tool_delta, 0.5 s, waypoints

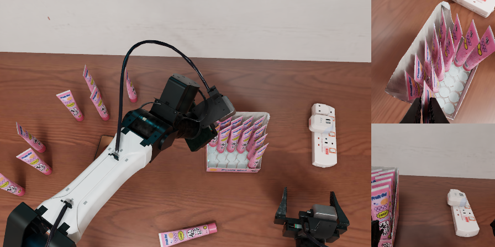R 270 682 157, 16 6 99, 98 -15 -15, 96. L 63 666 326, 62 71 33, 44 4 -90, 6. Camera 878, 0 90 44, 100 0 0

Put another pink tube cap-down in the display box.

R500500500500500500500 L487496520499496499494
